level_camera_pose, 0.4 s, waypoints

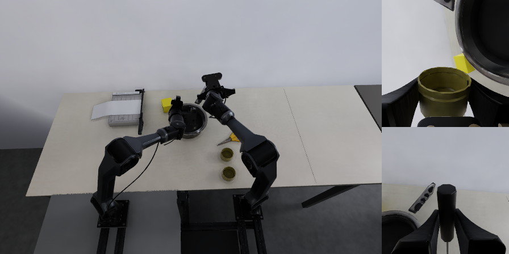R 117 737 662, 11 57 81, 98 -22 2, 22. L -76 836 641, -9 47 88, -19 85 -48, 60. Camera 1031, 0 85 53, 100 0 0
R529684415511557581598478502022 L481709410491547588481585452060

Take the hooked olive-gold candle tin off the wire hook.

R544703401518577561583455532000 L487712399529563572493577436020
